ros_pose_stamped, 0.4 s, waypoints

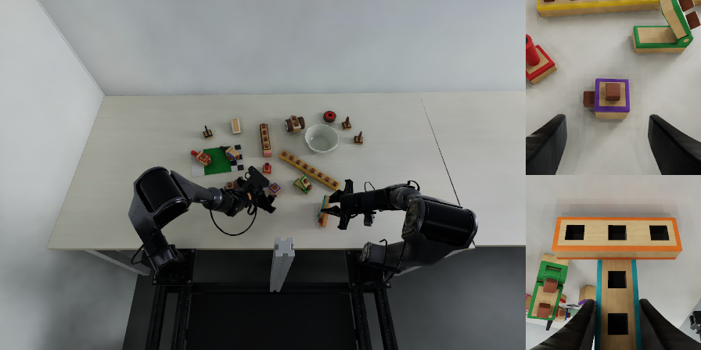R 183 -186 85, 19 66 -73, -97 25 -2, 31. L 249 15 53, 49 -49 -72, -70 -71 0, 62. Camera -170 16 934, 48 1 -88, 2 -100 0
right_pose: {position: {x: 0.1833, y: -0.1859, z: 0.0846}, orientation: {x: -0.571, y: 0.734, z: 0.217, w: 0.297}}
right_gripper: {position: 0.0308}
left_pose: {position: {x: 0.2487, y: 0.0150, z: 0.0533}, orientation: {x: 0.858, y: -0.351, z: 0.346, w: 0.143}}
left_gripper: {position: 0.0623}

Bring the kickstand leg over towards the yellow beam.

right_pose: {position: {x: 0.1778, y: -0.1809, z: 0.0785}, orientation: {x: -0.568, y: 0.732, z: 0.230, w: 0.297}}
right_gripper: {position: 0.0000}
left_pose: {position: {x: 0.2487, y: 0.0150, z: 0.0532}, orientation: {x: 0.858, y: -0.351, z: 0.346, w: 0.143}}
left_gripper: {position: 0.0625}
